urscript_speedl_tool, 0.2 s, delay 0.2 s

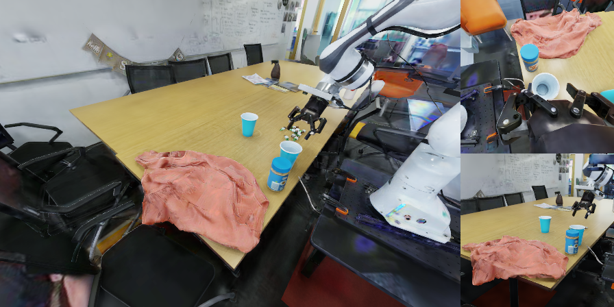R 293 386 640, -49 80 -35, -59 0 81, 88. Camera 565, 2 61 79, 100 -4 0

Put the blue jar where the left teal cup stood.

speedl(in_tool([0.113, -0.049, 0.044, 0.05, -0.72, -0.10]), a=5)
rq_move(0)
